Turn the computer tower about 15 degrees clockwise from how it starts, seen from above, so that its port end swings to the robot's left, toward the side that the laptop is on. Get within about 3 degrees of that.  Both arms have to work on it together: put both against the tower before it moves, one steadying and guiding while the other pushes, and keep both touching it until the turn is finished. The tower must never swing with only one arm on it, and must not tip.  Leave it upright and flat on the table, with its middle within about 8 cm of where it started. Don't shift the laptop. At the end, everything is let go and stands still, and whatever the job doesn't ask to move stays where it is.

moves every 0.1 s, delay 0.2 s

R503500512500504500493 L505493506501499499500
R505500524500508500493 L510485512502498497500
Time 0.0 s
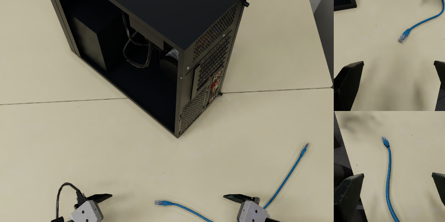C565 R530723290417542536541501591082e573697228 L473722292578545543549499413082e434700227

R507500536499513500482 L517477519502497496492
R507502539498514500485 L520475520502496495492
R507502539498515500491 L520476520501496495495
R507503539498515500485 L520476521501496495494
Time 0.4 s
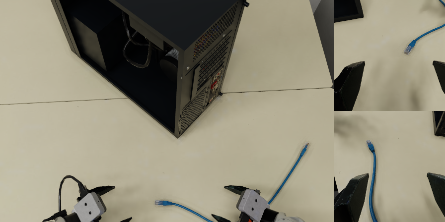C565 R531722300421542545549500587066e573698232 L476717298578542547551501414077e434701231

R507503540498515500486 L521475523502497495494
R506503539498514499491 L521477522502497495500
R505503538498514499484 L520478522501497495494
R504503538499515499486 L520478524501496496494
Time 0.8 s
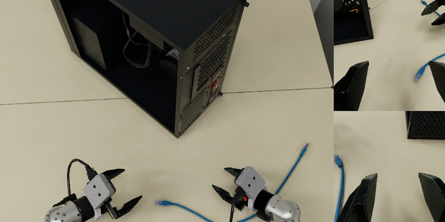C565 R532722314429542557563501577049e570701241 L483707307577535552556501417070e436703241

R504502539499515499492 L520478526501496496500
R503502538499515499485 L520480527500496496494
R502502537499514498486 L520480528500496496495
R501502536499514498491 L520480529501496496500
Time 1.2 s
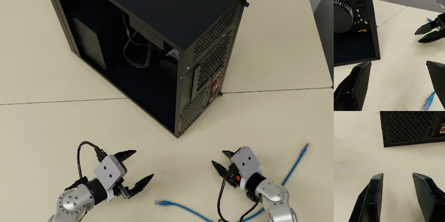C565 R533722328440542568576502565032e565703250 L489698316577529557559501420063e441703253

R501501525499509498500 L514487520500497498500
R500500525499509499487 L513487521501497498494
R499499527500510499487 L514485523502497498494
R497497529501510499493 L516482525503497498500
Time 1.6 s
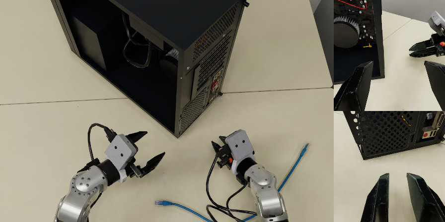C565 R533723338451544576585502553018e559703258 L495692325576525560563499422058e447700262

R499499524500508498500 L513485522502497498500
R499497518501506498500 L509489516
R497496515501504498492 L508490513502498499500
R496494513502504498492 L508490511
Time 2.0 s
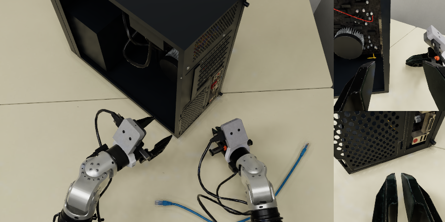C565 R532724346460545580590503543007e554701264 L500687332575522563565498424054e451698268

R496493513502503499500 L509489510
R495493511502502499500 L507490509503499500500
R496492511502502499500 L506491508
R496492511503501499500 L506491507
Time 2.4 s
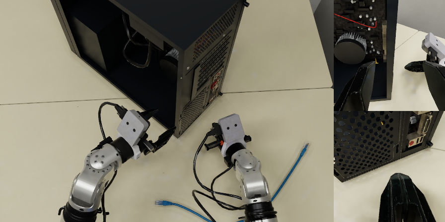C565 R532725350465546582592502538000e552700267 L501685336574521565566497425054e454696271

R496492511503501499500 L507490507
R496491510503501499500 L507491506502500500500
R495491508 L506492503
R496490506 L504493501
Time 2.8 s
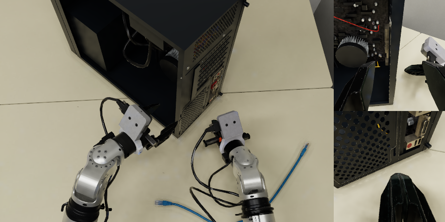C565 R532725352468546583594502535000e550700268 L503684338573520565567498426054e455694272

R496490505 L503493500
R496490505503499499500 L503493500
R495490505 L504493500
R496490505503499499500 L503495500
